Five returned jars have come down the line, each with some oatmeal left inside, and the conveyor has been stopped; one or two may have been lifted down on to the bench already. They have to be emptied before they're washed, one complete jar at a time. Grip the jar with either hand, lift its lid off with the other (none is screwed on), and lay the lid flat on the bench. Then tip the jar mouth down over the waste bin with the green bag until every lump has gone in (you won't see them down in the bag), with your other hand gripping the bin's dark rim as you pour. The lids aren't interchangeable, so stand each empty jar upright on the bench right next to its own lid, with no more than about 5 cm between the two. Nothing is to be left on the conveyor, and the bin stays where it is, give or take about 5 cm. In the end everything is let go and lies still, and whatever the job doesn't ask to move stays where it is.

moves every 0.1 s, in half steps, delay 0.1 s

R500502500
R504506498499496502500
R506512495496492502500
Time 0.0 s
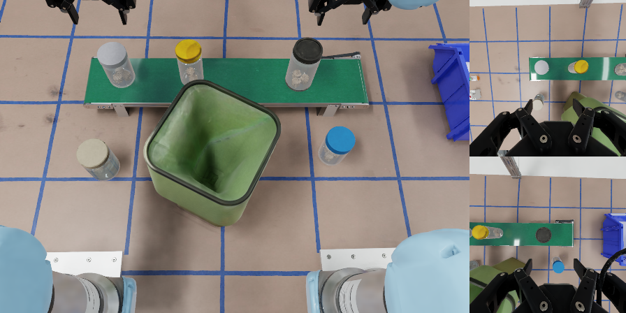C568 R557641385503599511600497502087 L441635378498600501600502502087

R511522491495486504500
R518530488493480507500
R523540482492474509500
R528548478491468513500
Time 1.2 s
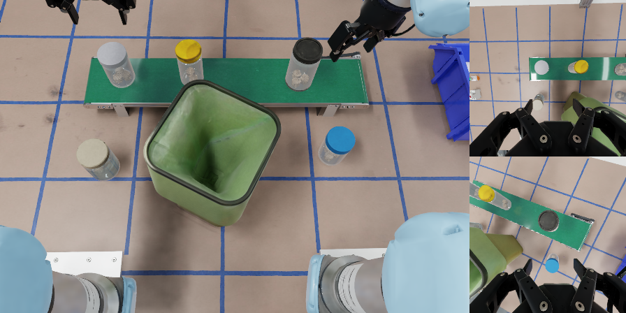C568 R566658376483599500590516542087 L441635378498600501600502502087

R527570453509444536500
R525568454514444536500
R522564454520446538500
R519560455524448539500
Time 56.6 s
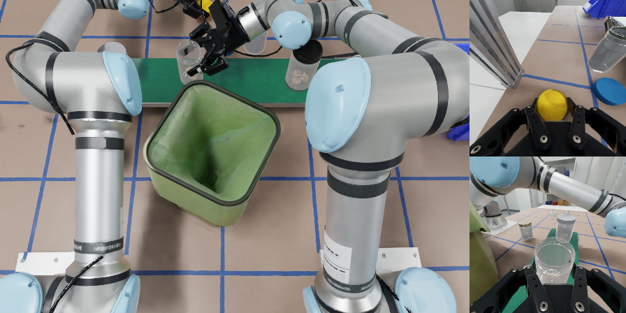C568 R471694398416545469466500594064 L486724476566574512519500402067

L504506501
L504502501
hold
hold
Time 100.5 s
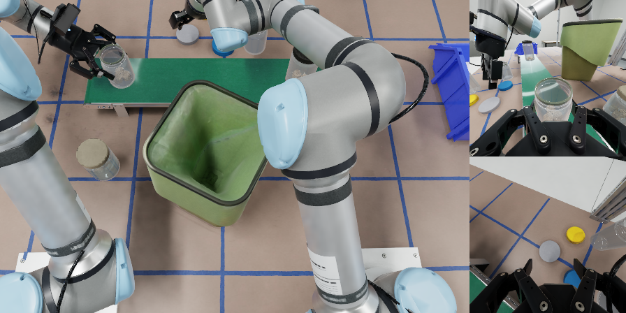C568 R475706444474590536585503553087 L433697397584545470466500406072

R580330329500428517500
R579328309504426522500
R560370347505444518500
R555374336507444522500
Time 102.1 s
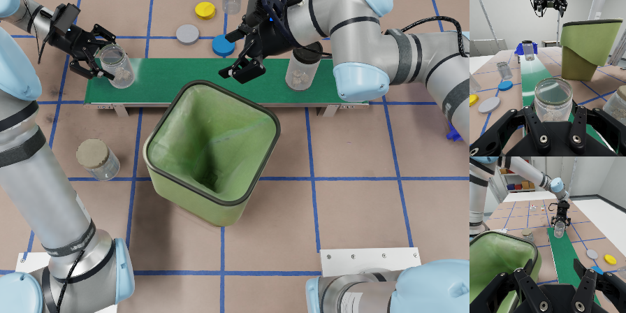C568 R496651370426566511515501599087 L433697397584545470466500406072

R501500491
R501502496
R499502497
hold
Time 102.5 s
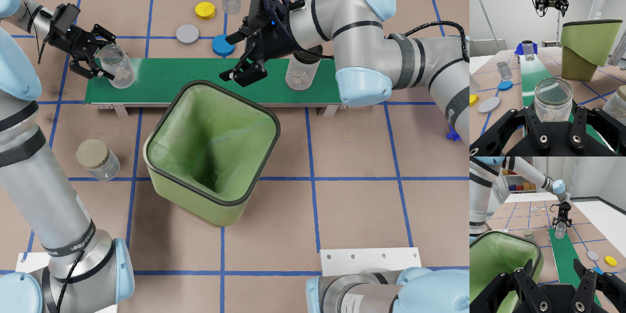C568 R497650368425565511514500599087 L433697397584545470466500406072

hold
R511506488498504496500
R536522455496518488500
R572542414492536477500
R602564381490554469500
R618578368490562466500
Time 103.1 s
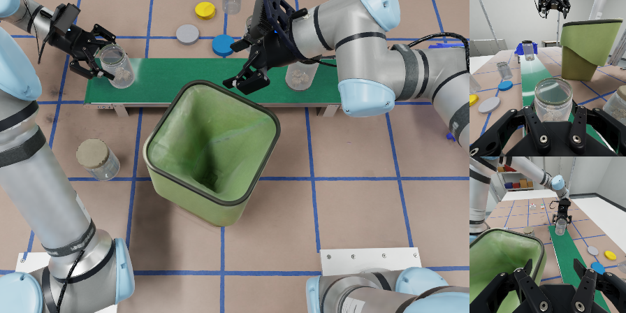C568 R500653363429569514520501598087 L433697397584545470466500406072

R607572384492556470500
R579556418495542479500
R549536451496526488500
R527520475499514494500
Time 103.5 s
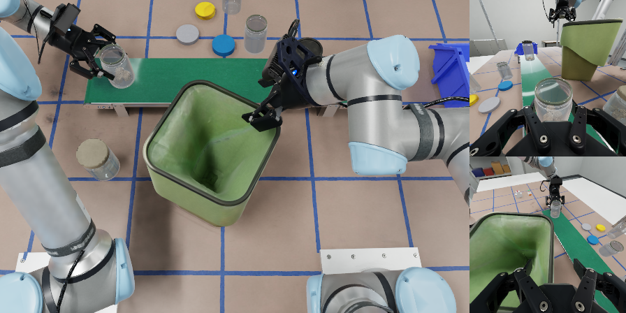C568 R512661350442577526541500591087 L433697397584545470466500406072

R512510489499508497500
R506504495
hold
hold
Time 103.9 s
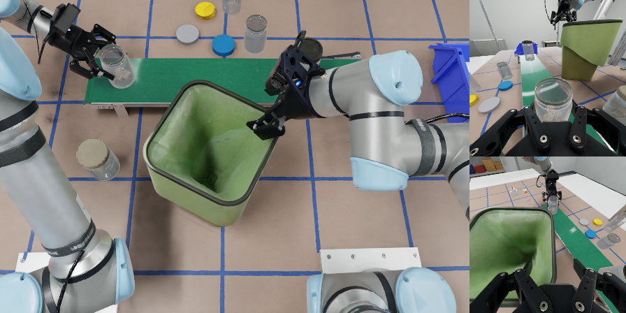C568 R515663347445578528546500589087 L433697397584545470466500406072

hold
hold
hold
R497498501500498500460
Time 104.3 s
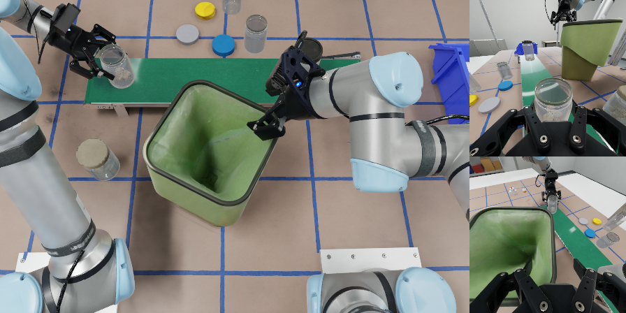C568 R515663347445579529546500589087 L433697397584545470466500406072

R497498501500498500460
R499498502500498500460
hold
R499498502500500500460
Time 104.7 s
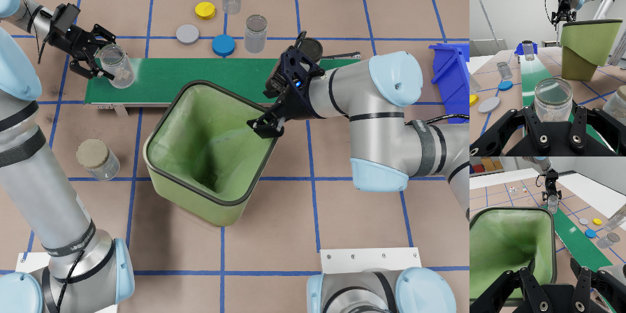C568 R515663347445579528546500589069 L433697397584545470466500406072

R500500500500500500460
R500500500500500500460
R500500500500500500460
R500500500500500500460
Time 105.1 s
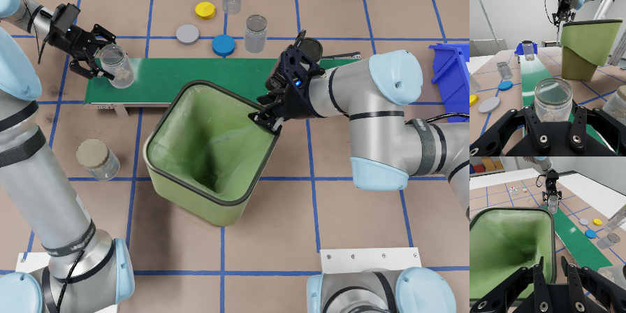C568 R515662347445579528545500589035 L433697397584545470466500406072

R500500500500500500471 L510484492500502500490
R500500500500500500486 L538438470499508497490
R500500500500500500492 L574374435496518495490
R500500500500502500494 L614304389496528492490
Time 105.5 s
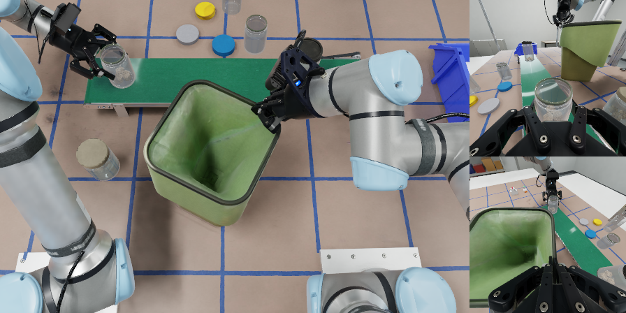C568 R515662347445579528545500589006 L434695396584545469465500406072

R500500500500500500494 L598326400496526492490
R500500500500500500494 L618288365495530489490
L587340395497524493490
L603310362497528491490
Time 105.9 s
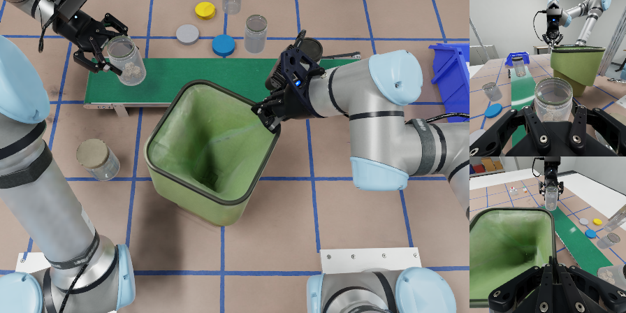C568 R515662347445579528546500589006 L447673384582541459456499410072

L607294338495530489490
L586332365496524492490
L582336360496524492490
L563370385497518493490
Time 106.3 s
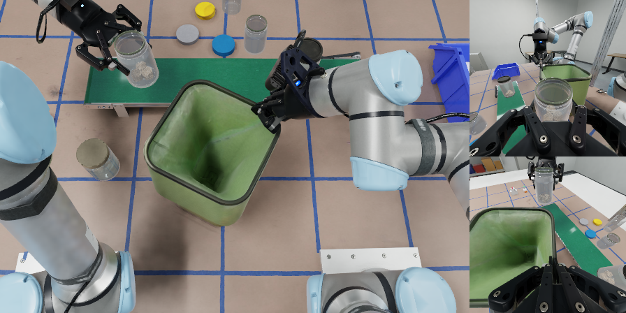C568 R515662347445579528545500589006 L458651368578537449446499416072

L544408416498514496490
L528440446499508497490
L514468469
L509484484
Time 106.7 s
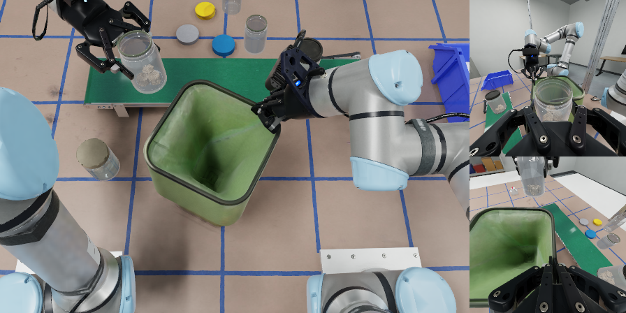C568 R515662347445579528545500589006 L464639357575535444441499419072

L503492492
L502494494
L501496496
L501498498
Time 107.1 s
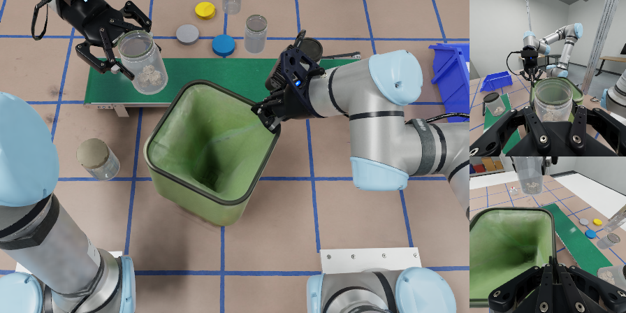C568 R515662347445579528545500589006 L465638355575535444440500420072

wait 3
L525496481498502496490
L586484426492504487490
L654470351486506478490
L643472361488506479490
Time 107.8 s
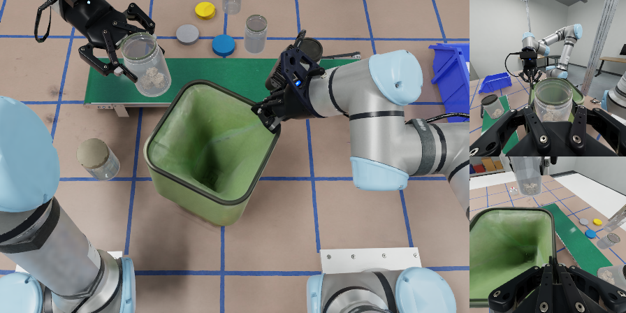C568 R515662347445579528545500589006 L469637352575533443440500420072

L674468309481506475490
L670470290480506476490
L631478328484504481490
L607484350486504485490
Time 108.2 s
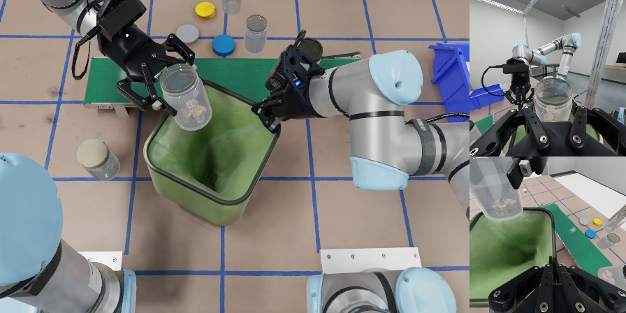C568 R515662347445579528545500589006 L489633331576521439437501422072

L566490402491502492490
L539494440493502495490
L520496468
L510498485
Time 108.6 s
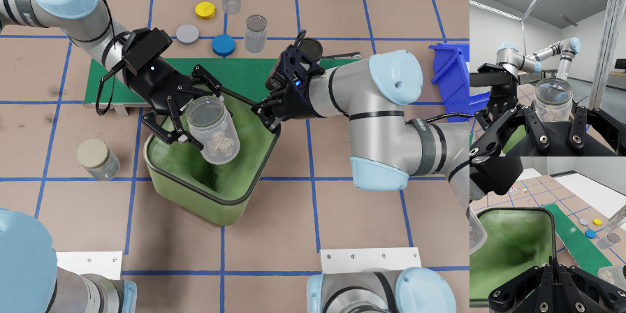C568 R515662347445579528545500589006 L499631317576515437436500423072

L505500493
hold
hold
hold
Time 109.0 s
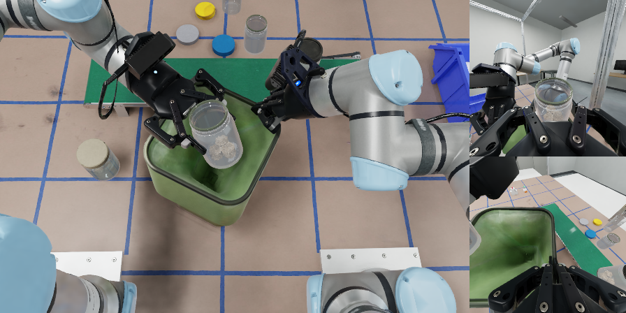C568 R515662347445579528545500589006 L500631315576514437436500423072

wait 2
L499500502467494526490
L499500502434488554490
L499500502403482581490
L499500502380478599490
L499500502370476610490
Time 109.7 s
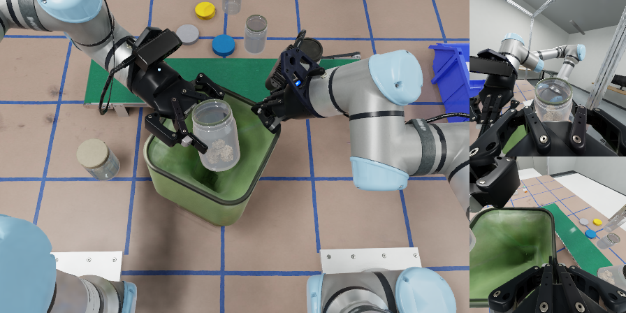C568 R515662347445579528545500589006 L500631315576514437442472424072

L499500502365474613490
L499500502361474616490
L500500500357474618490
L500500500352472622490
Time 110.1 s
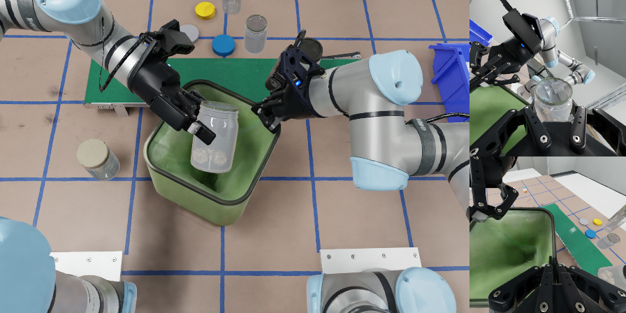C568 R515662347445579528545500589006 L500631315576514437473418449072

L498500499350472625490
L498500499346472627490
L498500499345472629490
L497500501341472631490
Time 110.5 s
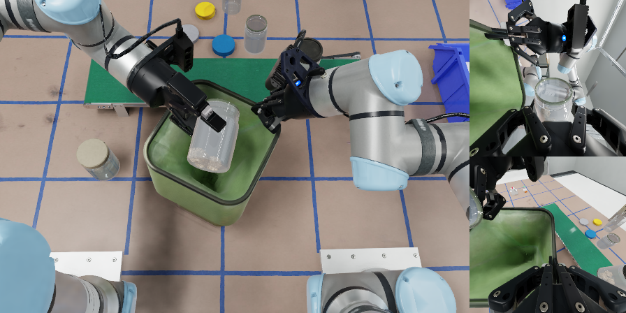C568 R515662347445579528545500589006 L500631315576514437516401498072

L499502502339472634490
L499502502335470636490
L499500502333470639490
L499500502364476612490
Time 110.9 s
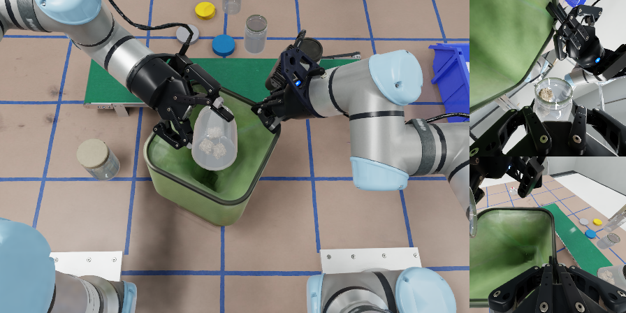C568 R515662347445579528545500589006 L500631315576514437553430549072

L500500500395482588490
L500500500425486562490
L500500500455492537490
L499500502476496520490
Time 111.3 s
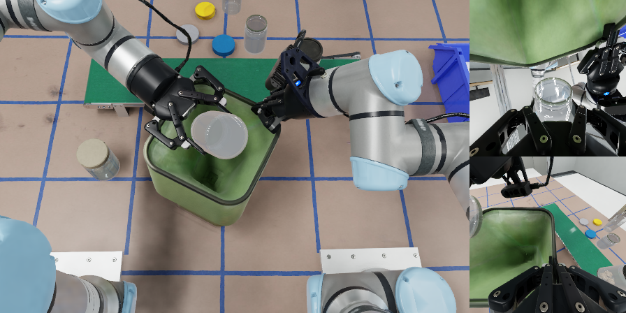C568 R515662347445579528545500589006 L500631315576514437565482574072

L499500502489498509490
L499500502495500504490
hold
hold
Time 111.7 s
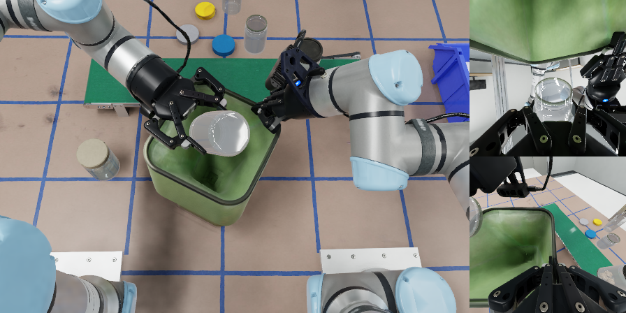C568 R515662347445579528545500589006 L500631315576514437564491576072

hold
hold
hold
hold
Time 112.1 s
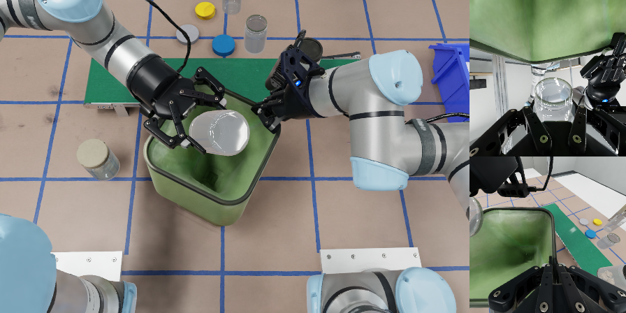C568 R515662347445579528545500589006 L499631315576514437565492576072

hold
L498502506504500498490
L490506525515498493490
L476514552531498487490
L458522585550496481490
